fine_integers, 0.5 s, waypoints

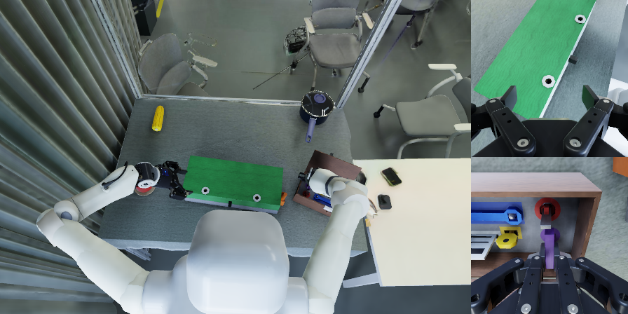R 494 -346 80, 26 -11 -96, 39 92 0, 13. L 395 175 259, 22 -58 -79, -94 -35 0, 86. Camera -22 -19 1273, 47 2 -88, 5 -100 1
49395,-34623,8048,5665,28007,-883,1339,39516,17522,25897,21828,-15230,7597,8595

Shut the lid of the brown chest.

49376,-34681,12277,5676,27989,-891,1909,39527,17537,25893,21832,-15242,7590,8610
